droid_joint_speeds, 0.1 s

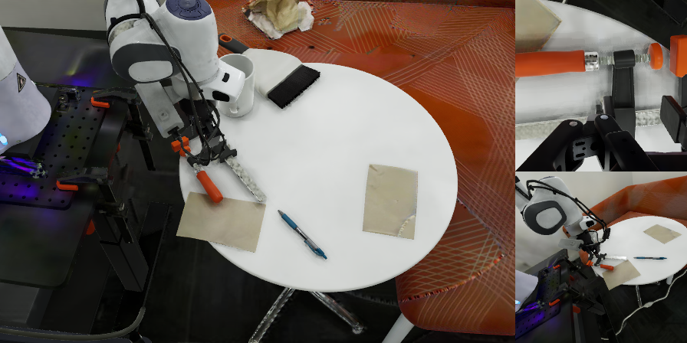R joints 2 26 1 -155 -17 180 -16, 360 48 66, -2 0 -100, -57 82 1, 45. Camera 557 -610 931, -7 56 -82, 99 12 0

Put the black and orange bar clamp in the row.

[0.01, -0.01, -0.02, -0.03, 0.00, 0.06, 0.02, 0.50]
